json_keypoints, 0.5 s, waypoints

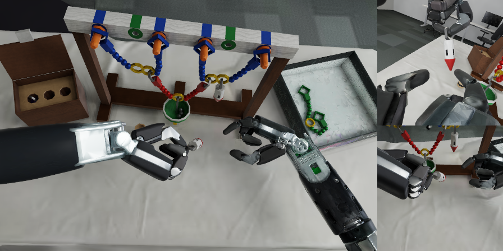R 376 -133 168, -27 95 -13, 91 30 30, 38, tips 9 12 127, 9 79 144, -2 35 87, -18 32 83, -36 29 82. L 352 -32 205, 41 -76 -51, -90 -24 -37, 3, tips -8 19 126, -4 56 141, 4 33 85, 21 31 80, 37 31 78. Camera 154 1 757, 40 -7 -91, -1 -100 7
{"right": {"points": [409.0, -247.2, 184.0, 350.3, -141.4, 159.7, 402.6, -124.1, 176.8], "thumb": [9.5, 12.4, 126.8], "index": [8.8, 78.5, 143.6], "middle": [-1.9, 35.5, 86.5], "ring": [-18.4, 31.8, 83.3], "little": [-35.8, 29.4, 82.0]}, "left": {"points": [302.8, 58.9, 265.7, 341.8, -34.7, 200.5, 362.4, -29.3, 209.0], "thumb": [-7.8, 18.8, 125.7], "index": [-3.9, 56.0, 140.8], "middle": [4.4, 33.5, 84.8], "ring": [20.6, 31.1, 80.5], "little": [37.1, 31.1, 77.8]}}

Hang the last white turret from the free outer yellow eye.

{"right": {"points": [428.2, -227.9, 186.2, 357.9, -129.0, 162.1, 409.7, -105.7, 180.6], "thumb": [9.5, 12.5, 126.8], "index": [8.8, 78.2, 143.6], "little": [-35.8, 29.5, 81.9]}, "left": {"points": [292.6, 54.9, 260.6, 331.6, -40.7, 198.8, 349.4, -36.7, 207.0], "thumb": [-7.7, 18.1, 125.8], "index": [-3.9, 56.3, 140.9], "middle": [4.4, 33.5, 84.6], "little": [37.1, 31.2, 77.7]}}
